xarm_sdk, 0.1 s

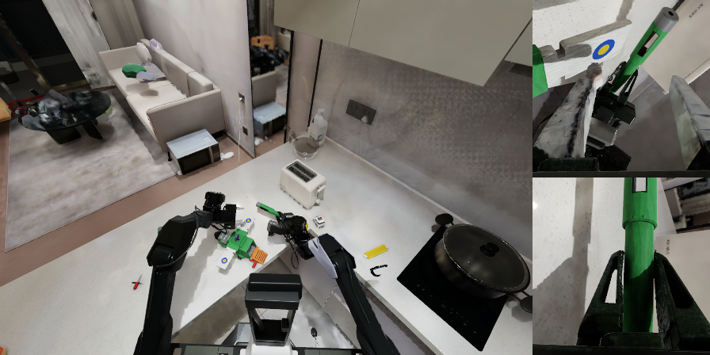R 568 -30 73, 85 44 -28, 43 -26 87, 21. L 516 139 130, 49 -57 -65, 79 -2 61, 56. Camera -50 2 966, 70 3 -72, 4 -100 0
right.set_servo_cartesian([567.7, -30.0, 73.1, 108.2, -24.3, 109.7])
right.set_gripper_position(174)
left.set_servo_cartesian([516.1, 138.8, 129.6, 136.8, 26.4, 66.0])
left.set_gripper_position(473)

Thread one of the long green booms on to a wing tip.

right.set_servo_cartesian([560.6, -1.5, 78.8, 98.8, -12.6, 114.3])
right.set_gripper_position(71)
left.set_servo_cartesian([516.1, 138.8, 129.6, 136.9, 26.4, 66.0])
left.set_gripper_position(470)
